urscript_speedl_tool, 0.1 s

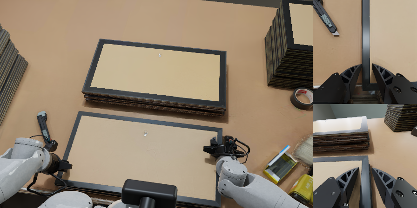R 252 1043 492, 7 57 82, 99 7 -13, 35. L -355 1039 385, 10 97 23, 99 -6 -14, 38. Camera 1098, 0 84 54, 100 0 0

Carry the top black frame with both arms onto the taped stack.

speedl(in_tool([0.000, 0.000, 0.000, 0.00, 0.00, 0.00]), a=5) # right
rq_move(145) # right
speedl(in_tool([0.000, -0.003, -0.005, 0.00, 0.00, 0.00]), a=5) # left
rq_move(136) # left
